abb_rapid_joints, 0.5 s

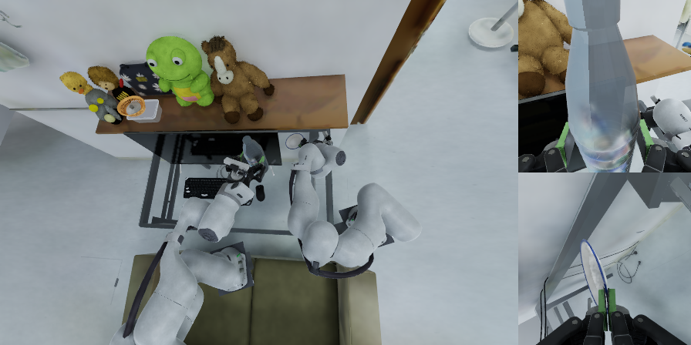R joints -69 -69 106 -151 144 128 -1, 494 -216 130, 64 28 -71, -64 -31 -70, 4. L joints -34 -50 -8 -164 14 184 -19, 342 48 566, 74 -58 -34, -61 -79 0, 72. Camera 7 4 1332, 32 5 -94, -29 -95 -15
T_ROB_R: MoveAbsJ [-68.6,-68.5,105.8,-150.9,144.3,127.9,-0.7], vmax, fine, tool0;
T_ROB_R: g_MoveTo 4.4;
T_ROB_L: MoveAbsJ [-34.3,-50.0,-8.1,-164.1,13.5,183.8,-19.3], vmax, fine, tool0;
T_ROB_L: g_MoveTo 72.4;

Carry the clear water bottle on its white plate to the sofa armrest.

T_ROB_R: MoveAbsJ [-68.4,-65.8,104.7,-152.4,146.2,127.4,-3.9], vmax, fine, tool0;
T_ROB_R: g_MoveTo 0.1;
T_ROB_L: g_MoveTo 33.3;
